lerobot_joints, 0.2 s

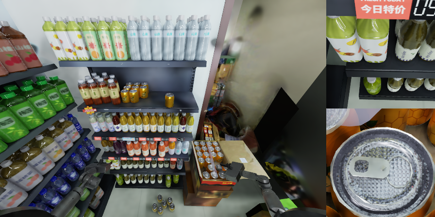R joints 99 -73 -41 -48 58 64 -103, 578 -491 -529, 58 55 -61, 67 -74 -3, 63. L joints 80 83 -99 -59 18 25 -20, 628 541 -545, 73 1 -68, 1 -100 0, 96. Torso joints 276. Base. Camera 55 0 450, 83 1 -56, 0 -100 -1
{"right_j1.pos": 99.1, "right_j2.pos": -72.6, "right_j3.pos": -41.2, "right_j4.pos": -48.0, "right_j5.pos": 57.7, "right_j6.pos": 63.7, "right_j7.pos": -103.3, "right_grip.pos": 65, "left_j1.pos": 80.3, "left_j2.pos": 83.4, "left_j3.pos": -99.0, "left_j4.pos": -59.2, "left_j5.pos": 17.6, "left_j6.pos": 24.8, "left_j7.pos": -19.8, "left_grip.pos": 100, "t1.pos": 275.8, "forward.pos": 0.0, "left.pos": 0.0, "turn_left.pos": 0.0}

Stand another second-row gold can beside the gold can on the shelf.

{"right_j1.pos": 99.2, "right_j2.pos": -72.6, "right_j3.pos": -41.2, "right_j4.pos": -47.5, "right_j5.pos": 57.7, "right_j6.pos": 63.5, "right_j7.pos": -103.6, "right_grip.pos": 65, "left_j1.pos": 80.3, "left_j2.pos": 83.4, "left_j3.pos": -99.0, "left_j4.pos": -59.2, "left_j5.pos": 17.6, "left_j6.pos": 24.8, "left_j7.pos": -19.8, "left_grip.pos": 100, "t1.pos": 275.8, "forward.pos": 0.0, "left.pos": 0.0, "turn_left.pos": 0.0}
